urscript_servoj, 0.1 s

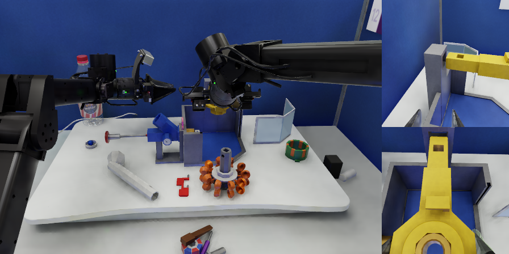R joints 35 102 92 -31 29 23, 455 -84 163, 79 -1 -61, -1 -100 0, 64. L joints -9 138 119 4 65 14, 568 34 163, 22 -97 -9, -97 -23 1, 28. Camera -209 29 465, 88 -6 -48, -7 -100 0
servoj([0.6173, 1.7839, 1.6140, -0.5480, 0.4989, 0.4029]) # right
rq_move(69) # right
servoj([-0.1502, 2.4046, 2.0839, 0.0757, 1.1366, 0.2515]) # left
rq_move(173) # left

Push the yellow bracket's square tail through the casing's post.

rq_move(187) # right
servoj([-0.1500, 2.4038, 2.0881, 0.0784, 1.1646, 0.2530]) # left
rq_move(172) # left
